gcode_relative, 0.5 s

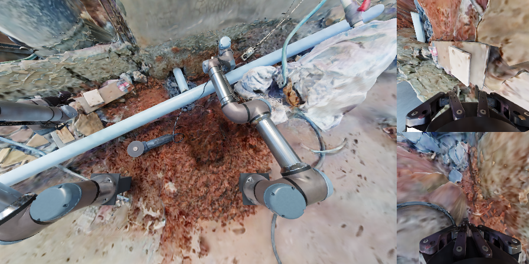R 983 -320 201, 30 -14 -94, 95 12 28, 1. L 603 813 311, 72 -8 -69, -48 66 -58, 50. Camera 136 -104 1029, 27 0 -96, 0 -100 0

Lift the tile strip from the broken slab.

T1 G91 G1 X-8.2 Y-1.4 Z19.5 A0.1 B0.1 C0.0 S34.0
T2 G91 G1 X0.1 Y0.1 Z-0.3
